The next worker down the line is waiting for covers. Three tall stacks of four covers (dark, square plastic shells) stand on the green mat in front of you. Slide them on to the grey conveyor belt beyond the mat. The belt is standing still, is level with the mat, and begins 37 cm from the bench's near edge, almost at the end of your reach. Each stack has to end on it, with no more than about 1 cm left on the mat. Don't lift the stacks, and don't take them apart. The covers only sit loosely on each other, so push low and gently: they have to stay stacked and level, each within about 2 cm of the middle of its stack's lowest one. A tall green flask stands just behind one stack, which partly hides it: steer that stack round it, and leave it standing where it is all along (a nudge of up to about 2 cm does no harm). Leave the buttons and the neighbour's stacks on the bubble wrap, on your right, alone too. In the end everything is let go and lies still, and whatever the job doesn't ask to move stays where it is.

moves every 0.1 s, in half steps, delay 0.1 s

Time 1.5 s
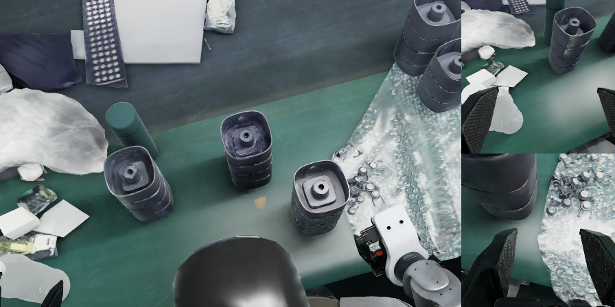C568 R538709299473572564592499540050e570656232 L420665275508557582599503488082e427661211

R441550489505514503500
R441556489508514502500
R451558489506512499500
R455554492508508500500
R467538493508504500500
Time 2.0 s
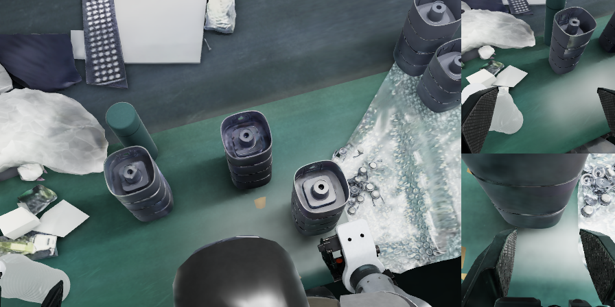C568 R527720300478567571596500529050e568670235 L420665275508557582599503488082e427661211

R476524497508502500500
R486510497
R492502498
R494498499
R494496499
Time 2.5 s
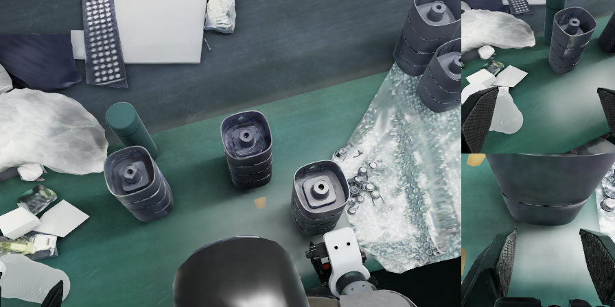C568 R523725299480564574596499527050e564676234 L420665275508557582599503488082e427661211

R494496499
R494498499
R494496499
R496496499
hold
hold
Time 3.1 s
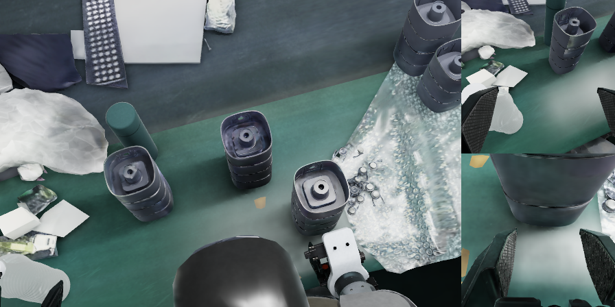C568 R523724299480564574596499527050e564676234 L420665275508557582599503488082e427661211

hold
hold
R499502504
R498502510
R495502521
R495504530500502500500
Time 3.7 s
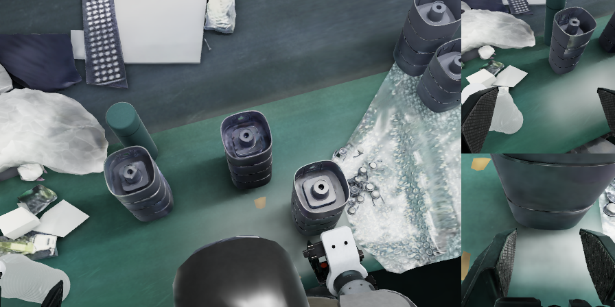C568 R522724301479563575596498528050e563677235 L420665275508557582599503488082e427661211

R494506536500504500500
R493506539498506500500
R490504545
R489504549
R492506556
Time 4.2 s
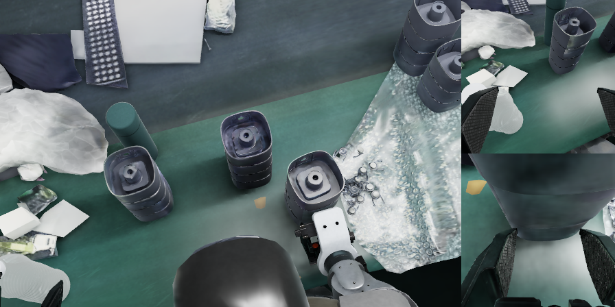C568 R519724309481563575597499526050e561684242 L420665275508557582599503488082e427661211

R494506562
R498506565
R501506568
R503506568
R505504571
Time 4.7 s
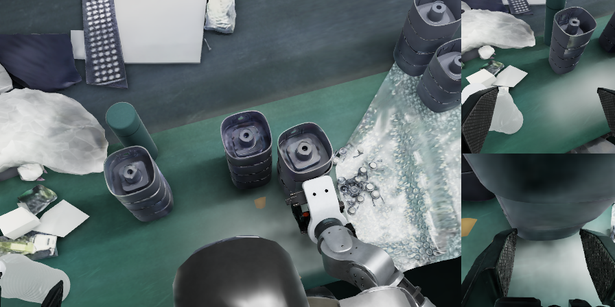C568 R516724323480563575596498526050e557691254 L420665275508557582599503488082e427661211

R507504571498500500500
R506502573
R504500575
R503498577
R503498577
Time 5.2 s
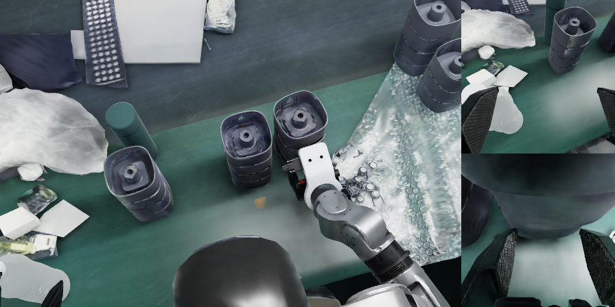C568 R516725337480564574596498528050e553692267 L420665275508557582599503488082e427661211

R503498577
R503496577
R503494579
R499492580504506501500
R497492579504506501500
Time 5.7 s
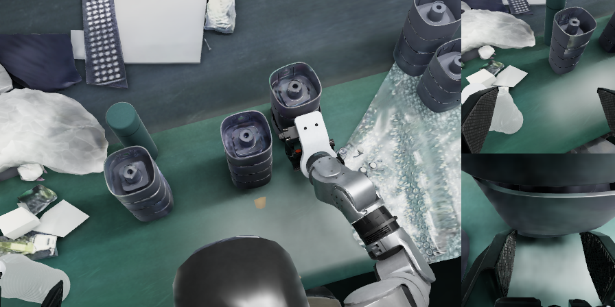C568 R515727352480565573596498527050e548690280 L420665275508557582599503488082e427661211

R495490579502506502500
R495490579502508502500
R493490576502508500490
R494490574504508501490
R496490563504506501486
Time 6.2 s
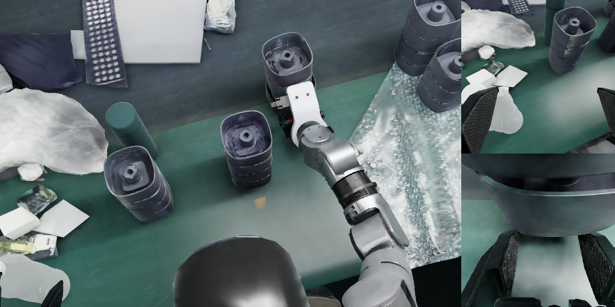C568 R512727367483566573597499524044e539685292 L420665275508557582599503488082e427661211

R498488555504506501490
R498486545504504501491
R500486537504504501495
R500484527
R500482520
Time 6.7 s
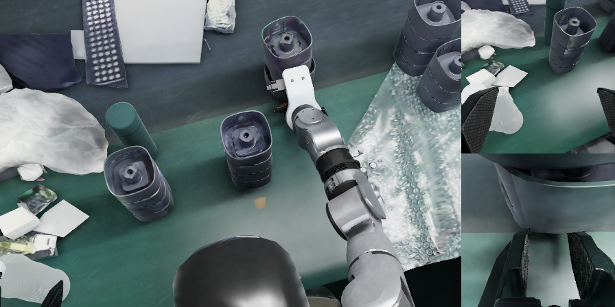C568 R511729374484567573598499522029e531678299 L420665275508557582599503488082e427661211

R498476518506502501500
R496476518506502501500
R496474518506500501500
R496474518508500502500
R496472518508500502500
